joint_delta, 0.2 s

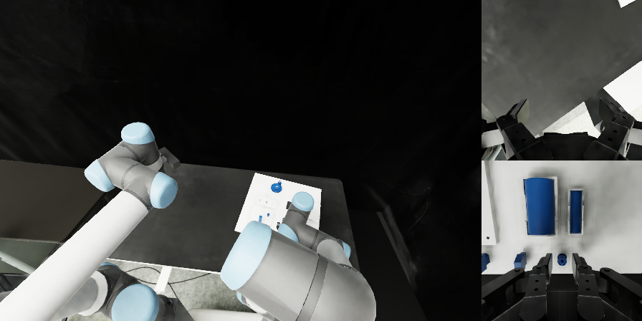R joints -208 -99 148 -139 -90 -13, 317 -269 40, 0 0 -100, -27 -96 0, 26. L joints -204 -117 115 -90 -89 18, 336 247 307, 3 0 -100, -68 -74 -2, 85. Camera -127 -43 964, 70 1 -71, 3 -100 3

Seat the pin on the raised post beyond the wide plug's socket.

R500520508474500500499
